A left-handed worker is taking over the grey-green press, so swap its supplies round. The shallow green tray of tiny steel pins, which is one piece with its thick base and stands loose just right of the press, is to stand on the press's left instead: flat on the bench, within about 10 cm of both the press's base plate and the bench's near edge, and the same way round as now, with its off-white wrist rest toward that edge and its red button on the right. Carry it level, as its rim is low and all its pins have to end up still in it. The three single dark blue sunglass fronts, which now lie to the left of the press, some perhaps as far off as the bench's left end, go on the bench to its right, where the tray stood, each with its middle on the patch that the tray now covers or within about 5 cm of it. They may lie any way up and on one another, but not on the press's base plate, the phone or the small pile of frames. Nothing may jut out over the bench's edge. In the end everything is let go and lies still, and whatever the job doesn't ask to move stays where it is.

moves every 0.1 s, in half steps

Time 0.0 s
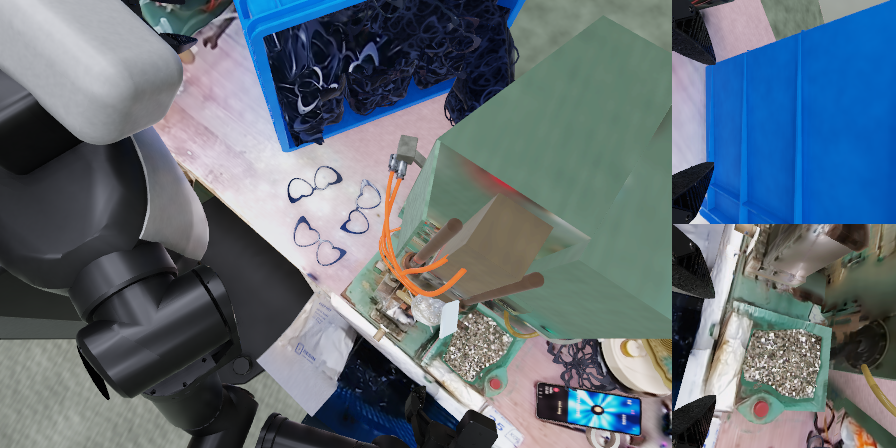C575 R555736226525582551589500455093e458689221 L431701409577558527533500406092e330662327

R506490501512514496500
R513480501522528490500
R537476490521538485485e478508517
R558474479514544481485e484506514
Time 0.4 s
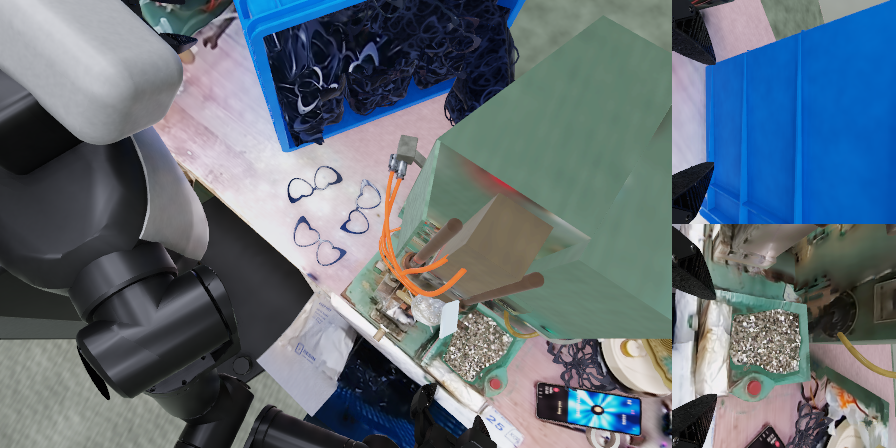C575 R561732225544573553577500437087e455691226 L431701409577558527533500406092e330662327

R564502484514542481468
R570530497522542480475
R556540509525536483480
R538534514526528481490e493510538
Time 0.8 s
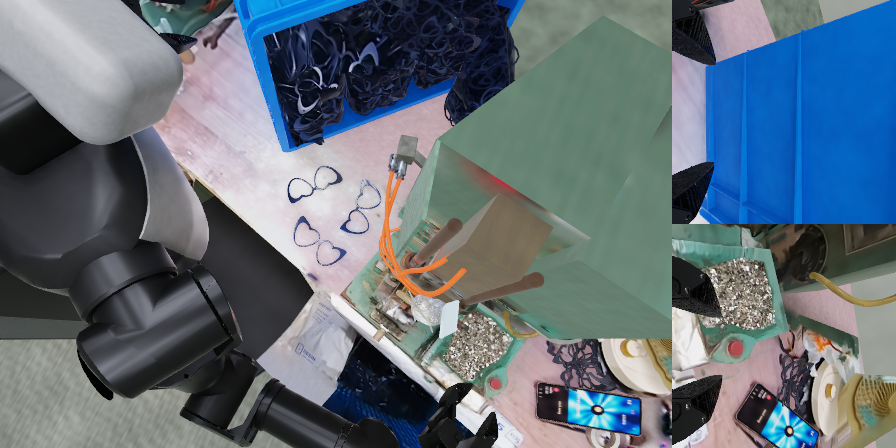C575 R574737224567557547557501418058e456694235 L431701409577558527533500406092e330662327

R518520509516516489500e489502510
R497514501
hold
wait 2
R522510514
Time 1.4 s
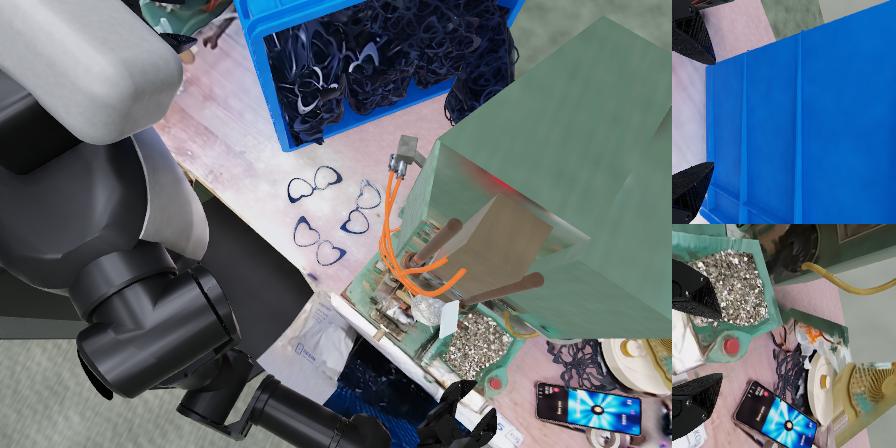C575 R576739225571553546553503415055e455694236 L431701409577558527533500406092e330662327

R544520528
R544532532
R532540525e521494478
R516538512e507492469
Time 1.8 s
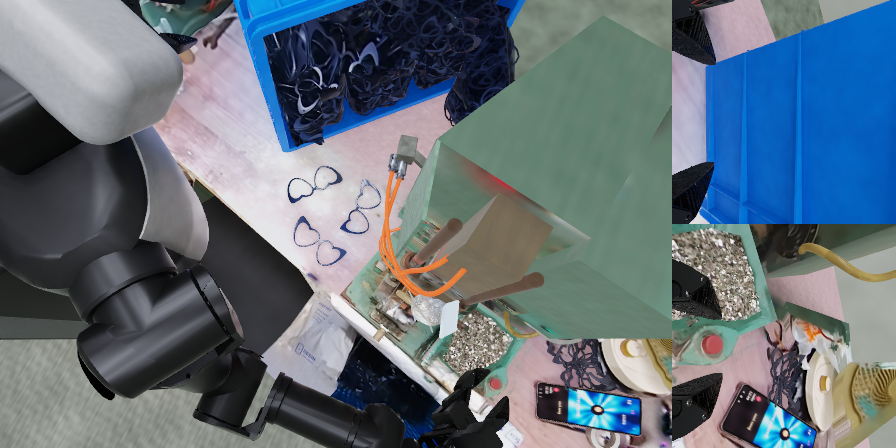C575 R584745230572552546553503415055e460694235 L431701409577558527533500406092e330662327

R503534507
R501518503499498502460
R501506503502500501460
R500502500500500500460e494496482
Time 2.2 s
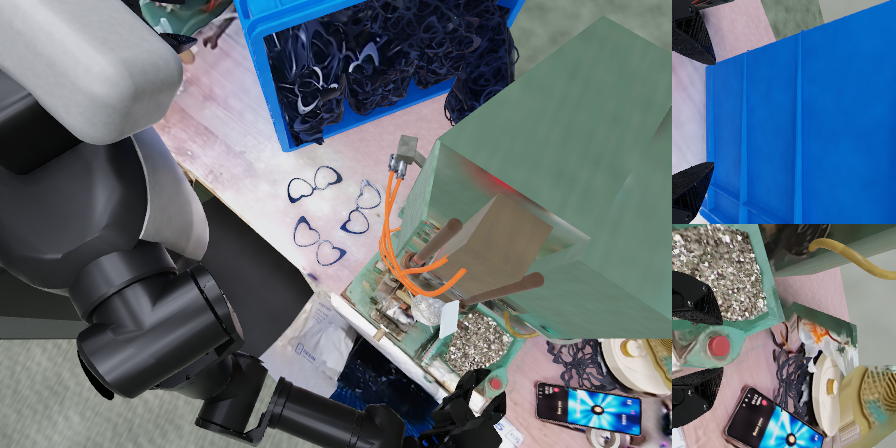C575 R584748231571553547553503415043e461693233 L431701409577558527533500406092e330662327

R500502500500500500460e494496482
R497502501499498502460
R497502501500500500460
hold
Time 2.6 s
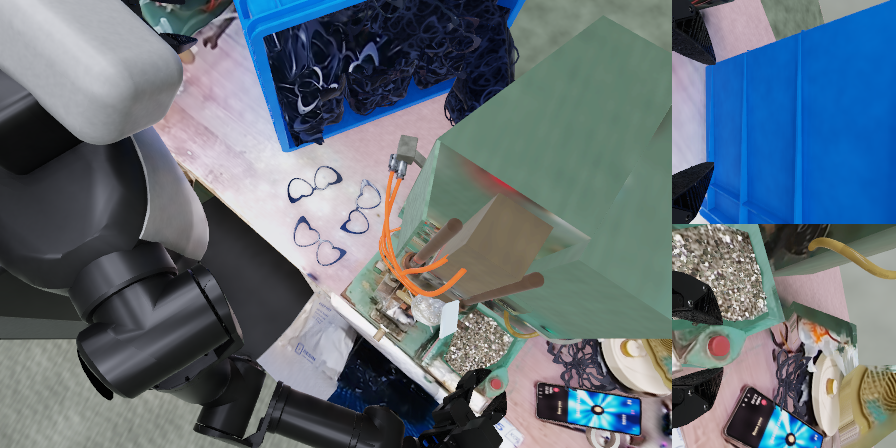C575 R584748231571553547553503416043e460693232 L431701409577558527533500406092e330662327

hold
hold
hold
hold
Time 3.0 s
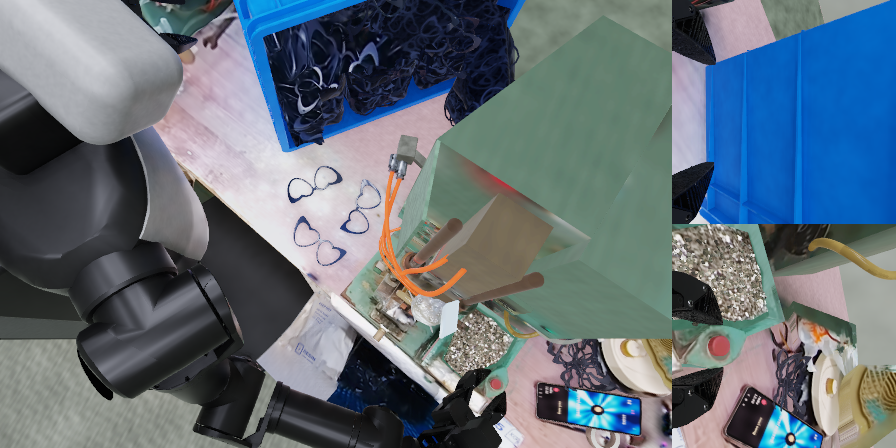C575 R584748231571553547553503415043e460693231 L431701409577558527533500406092e330662327

hold
R500492500
R500484500
R502474501
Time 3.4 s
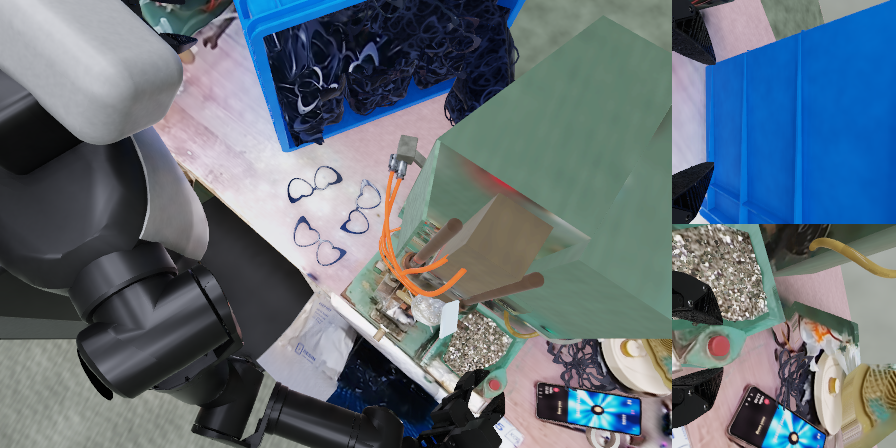C575 R583748230570554546553504415043e459693231 L431701409577558527533500406092e330662327

R503464502e490492475
R509466501e493492474
R511474502
R510482504
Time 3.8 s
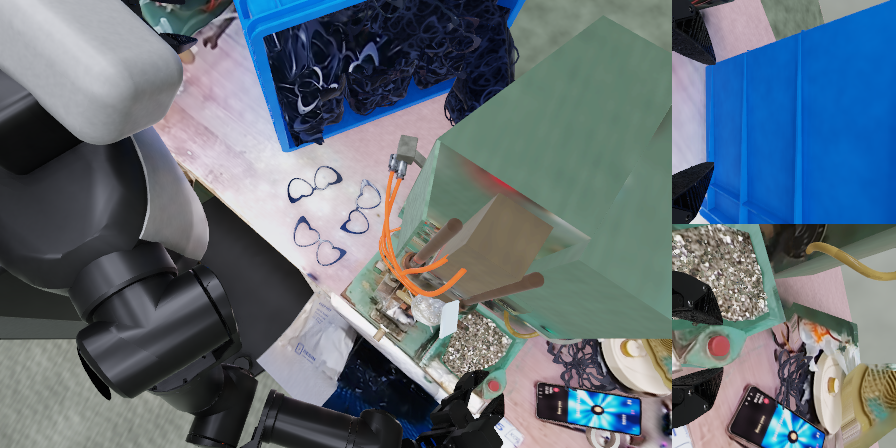C575 R582746230570555546553504415043e457692228 L431701409577558527533500406092e330662327

R511480505
R512480503
R512480503
R511482502
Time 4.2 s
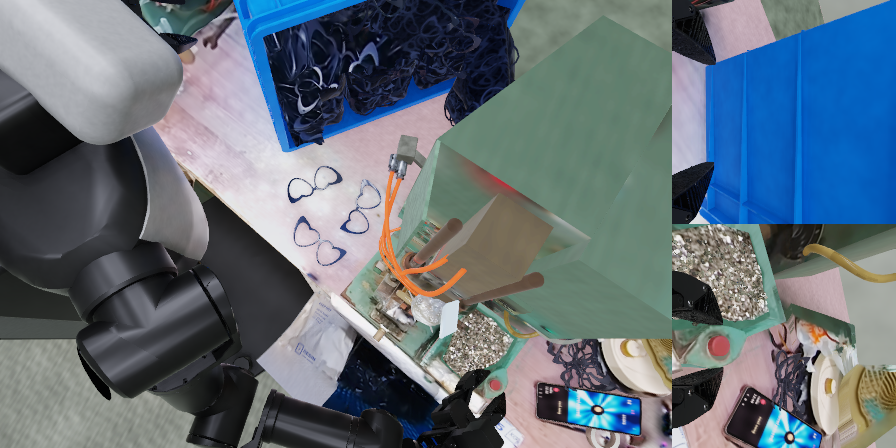C575 R583745230570554546553504415043e458692228 L431701409577558527533500406092e330662327

R506488501
R503494499
hold
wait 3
R491484492
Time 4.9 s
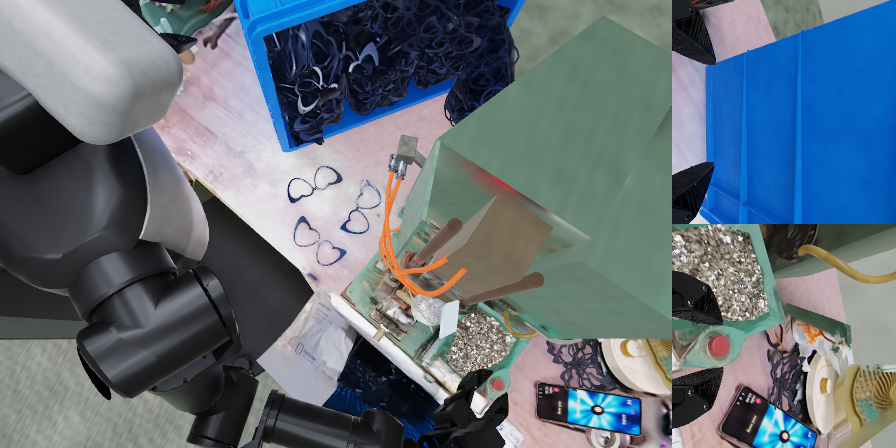C575 R583743230571553547553503415043e457692228 L431701409577558527533500406092e330662327

R482470484
R457466459
R433472442499502502490e437482461
R411486423498504503490e418474454
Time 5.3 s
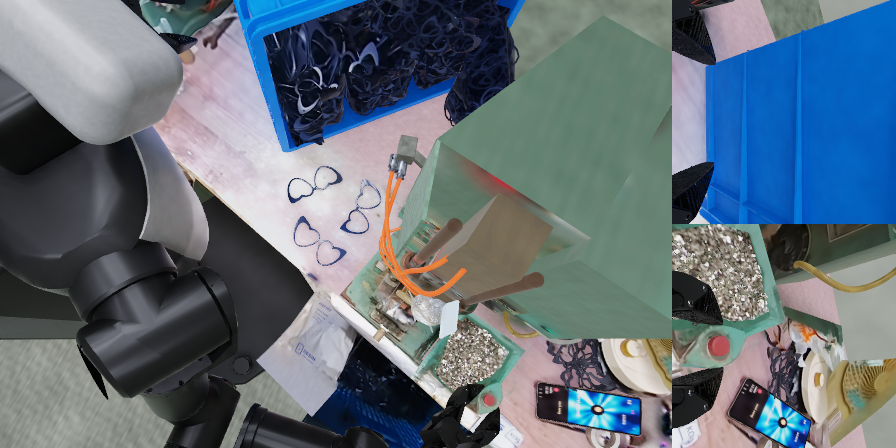C575 R574736222571552547553504415043e448690223 L431701409577558527533500406092e330662327

R396492417
R385500419
R382504424
R377504440501498503490e412456475
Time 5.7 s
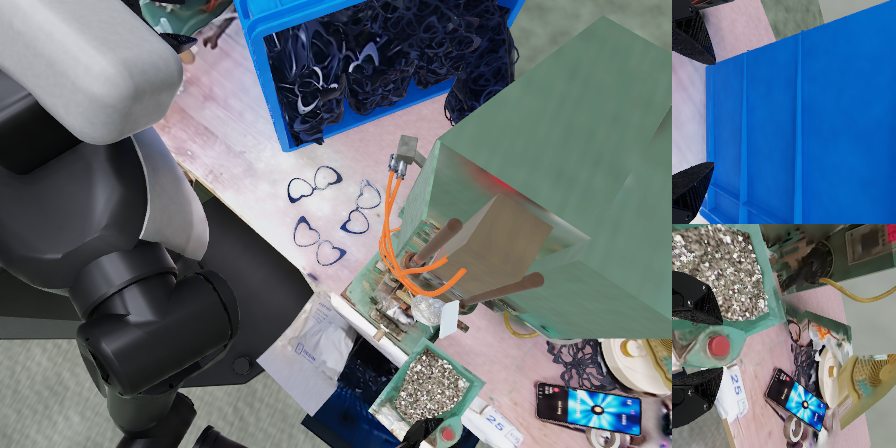C575 R552734208571552547554503416043e432684219 L431701409577558527533500406092e330662327

R373504451501494503490e411448473
R363510471497490505490
R358514489499488506490
R367506521500486504490
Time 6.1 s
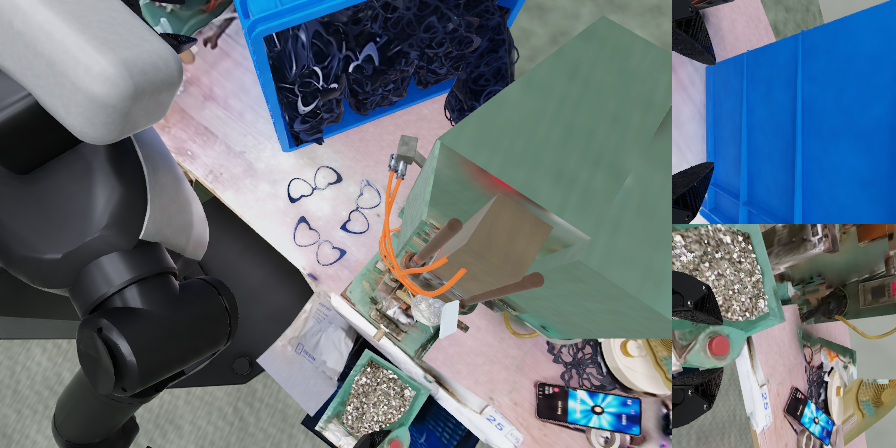C575 R527733205568551553561502420043e415672214 L431701409577558527533500406092e330662327

R367510540499486506490e413372446
R371514570500486507490e429372458
R383512585500488507490
R404508605500492507490
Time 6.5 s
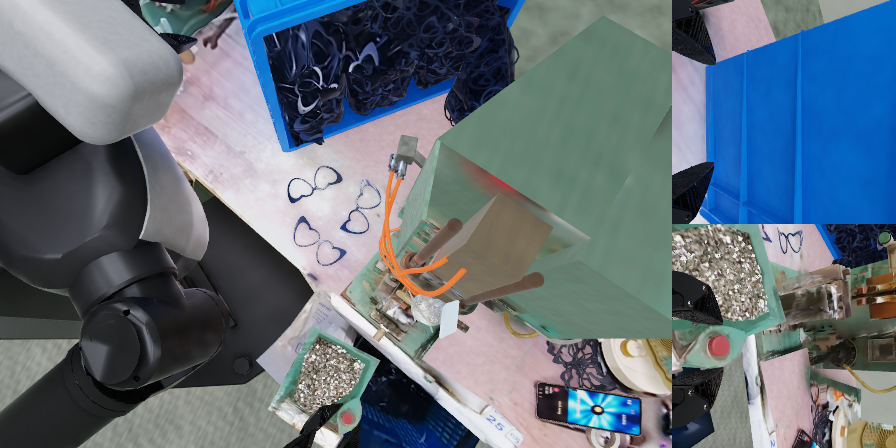C575 R506733220563552558567502426043e401650207 L431701409577558527533500406092e330662327

R422504614501498506490e468410487
R445500626502500504490e480428490
R458504632501502506490
R482502635501506503490
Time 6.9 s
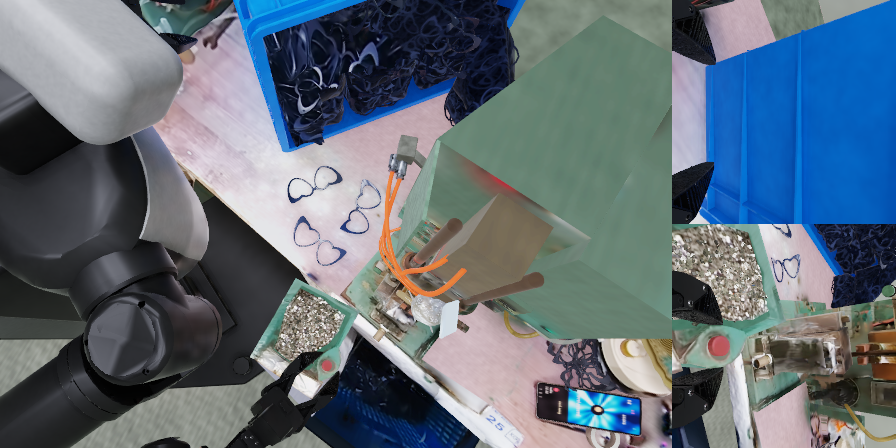C575 R498733244563554556565502424043e397639207 L431701409577558527533500406092e330662327

R500500637502508501490e497500505
R517500635503510502490e506522501
R526502636504510500490
R541498634504510498490
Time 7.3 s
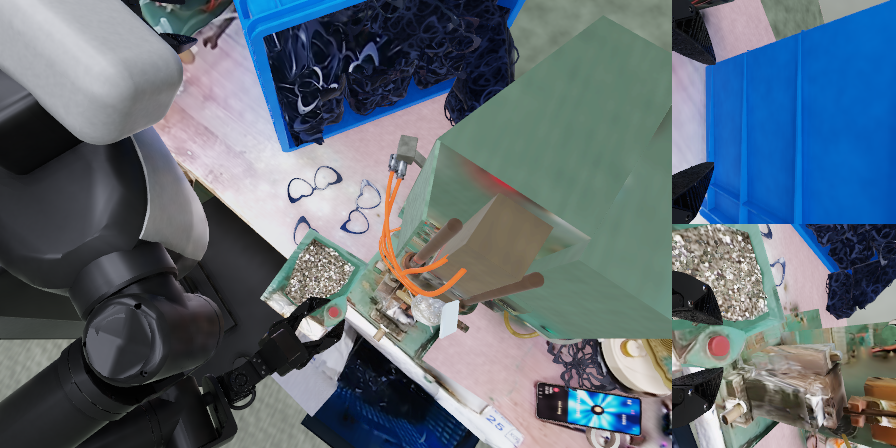C575 R502735269567555550558502419043e398645210 L431701409577558527533500406092e330662327

R549498632504512498490e527586521
R559494629504514498490e542596524
R560494634504512498490
R567490631505514496490
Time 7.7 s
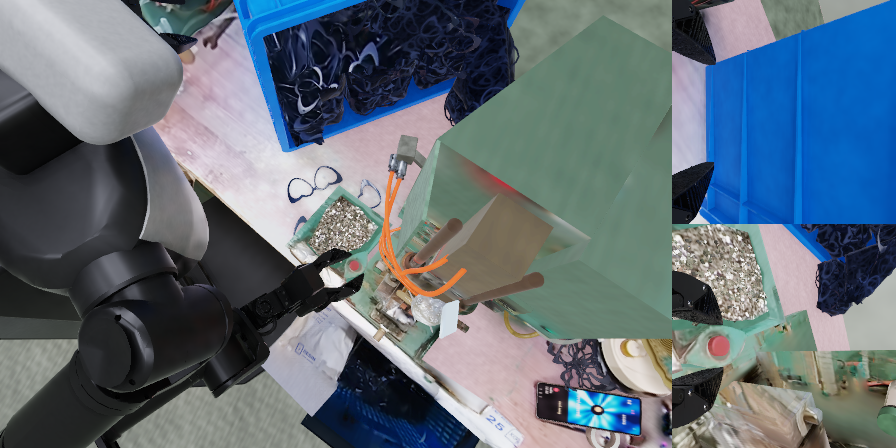C575 R514737293572555542549502413043e405665217 L431701409577558527533500406092e330662327

R570488629507516497490e571610563
R571492624504516498490e590604563
R573492625502514497490
R575490625503514495490
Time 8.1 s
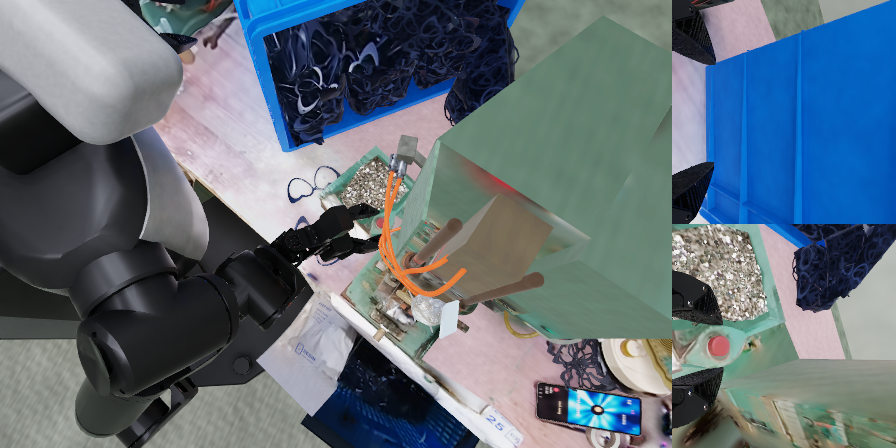C575 R529738315577555532537502407043e422685232 L431701409577558527533500406092e330662327

R577488621505516496490e620570584
R580494618502516497490e630556586
R581496616500516496490
R571508601502514497490
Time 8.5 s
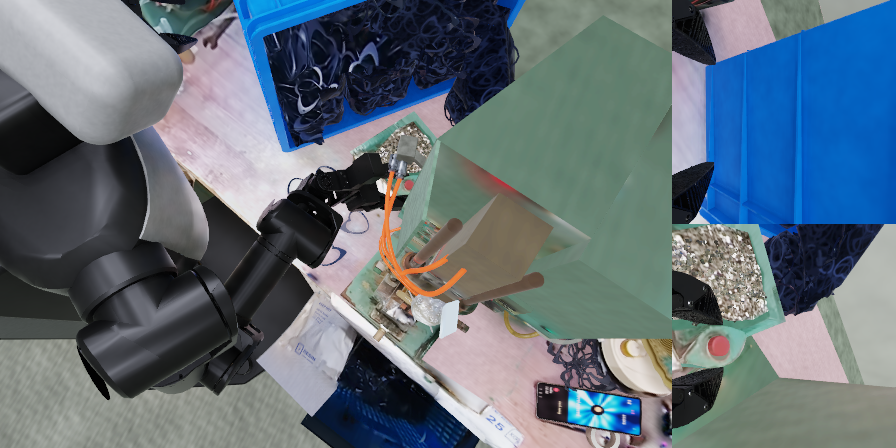C575 R545740336581554522524504403043e445695249 L431701409577558527533500406092e330662327

R560518589501512498490e605506577
R539532555498508499490e577500550
R524532536498502496490
R508530517
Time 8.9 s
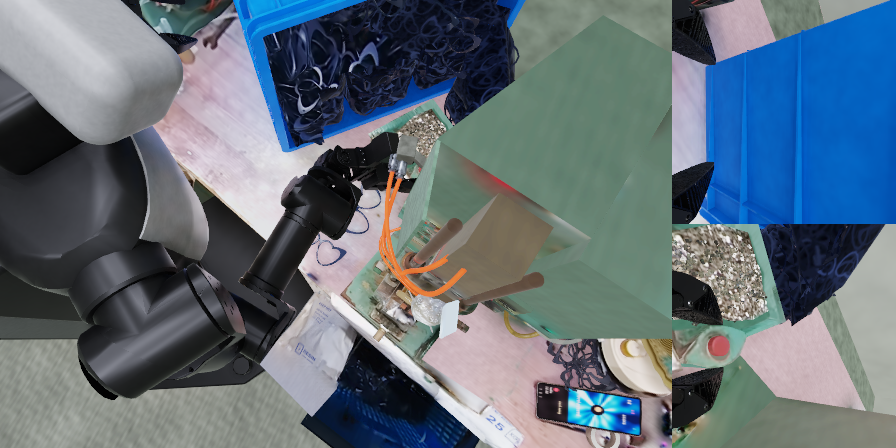C575 R552747345582555517518504402043e459696259 L431701409577558527533500406092e330662327

R499522513
R498506511500500496514e532498494
R495504508498498499512e539498487
R493504507497496498510
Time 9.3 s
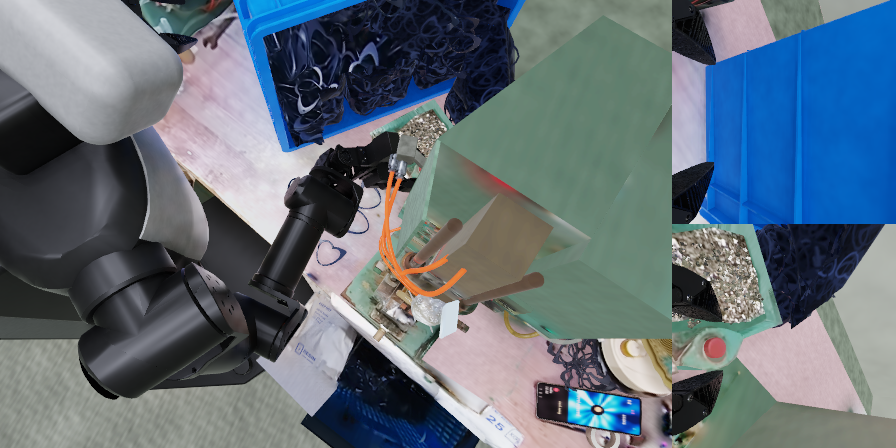C575 R554747347583553517517506402051e464695258 L431701409577558527533500406092e330662327

R492508502
R489512498
R489512498
R491510499
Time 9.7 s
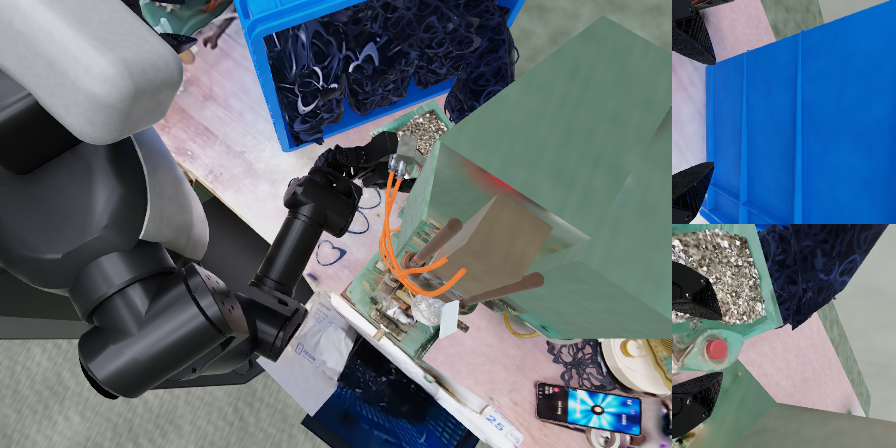C575 R553748347583553517518505402053e464695258 L431701409577558527533500406092e330662327

R496506500
hold
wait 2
R468476492499496502500
R435452483499492502500
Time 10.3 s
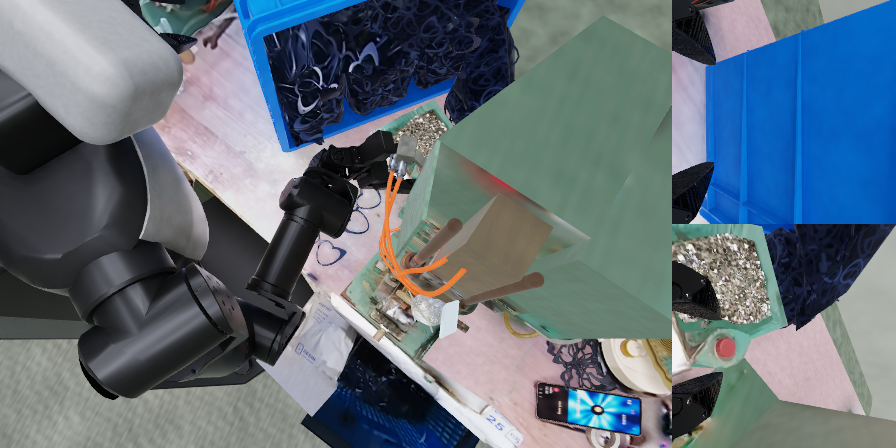C575 R548745346582554518519503402053e463695253 L431701409577558527533500406092e330662327

R419454464501470506513
R411474442499448509513e523474328
R419494419496436507521e544444306
R418508420495430508515
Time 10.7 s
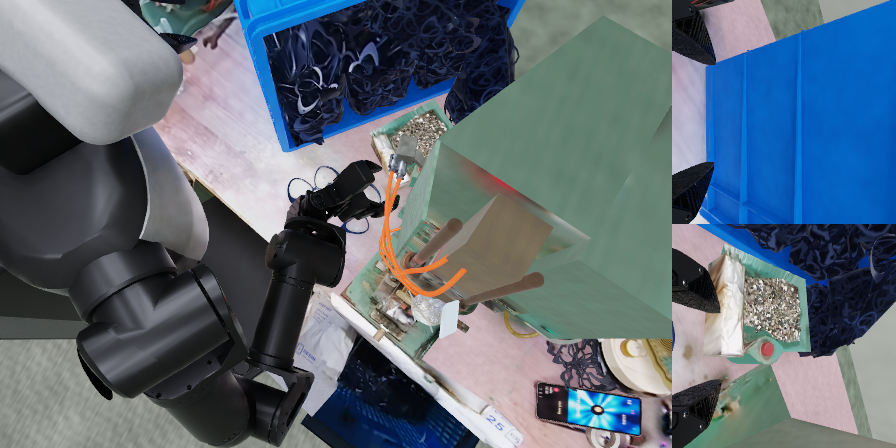C575 R530742335565559547556505417071e467688223 L431701409577558527533500406092e330662327

R416530408490432508516
R417542403489432507510
R431550417487442506506
R457546433488452504500e531436454
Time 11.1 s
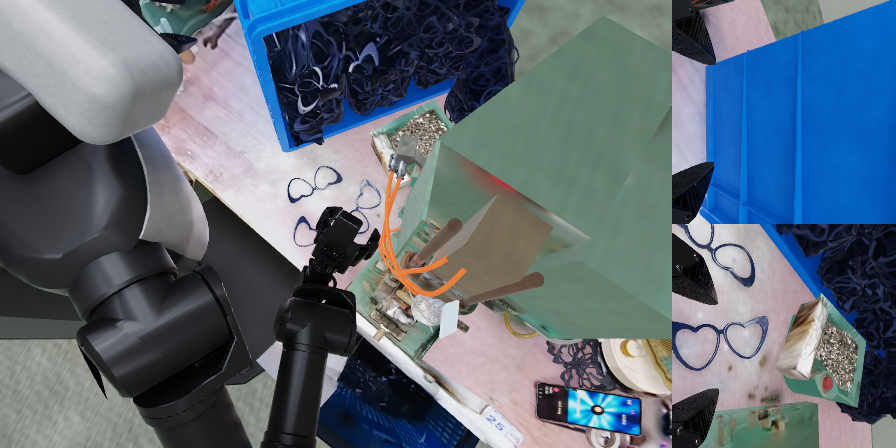C575 R513751318534566567587504451083e477669199 L431701409577558527533500406092e330662327

R481524467493474503500e512472481
R504506486
R505494503
R505494503
R505494503
R505494503
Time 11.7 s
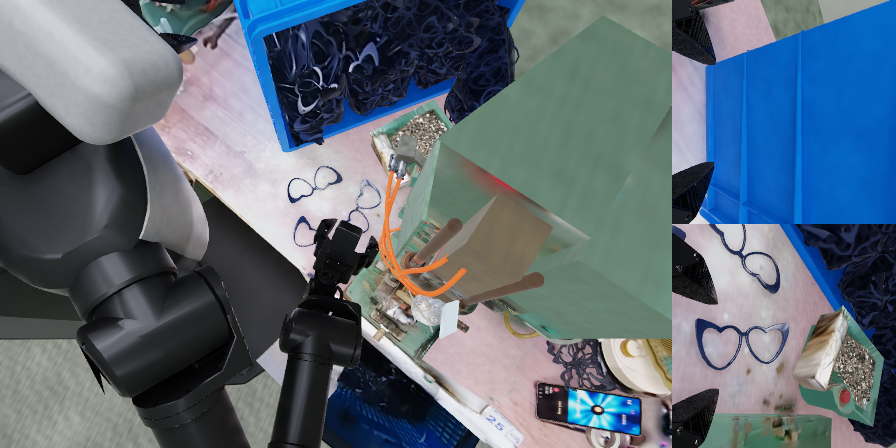C575 R512754315529568567590504457083e478666197 L431701409577558527533500406092e330662327

R502496504
R502496501
hold
hold
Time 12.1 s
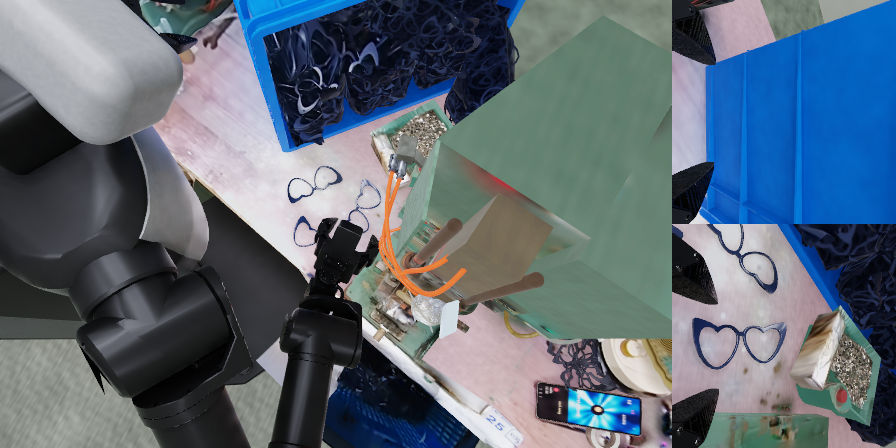C575 R512753315530568567590504457083e478667198 L431701409577558527533500406092e330662327

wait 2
R508516517
R517530537502502501500
R515538533
R510542522
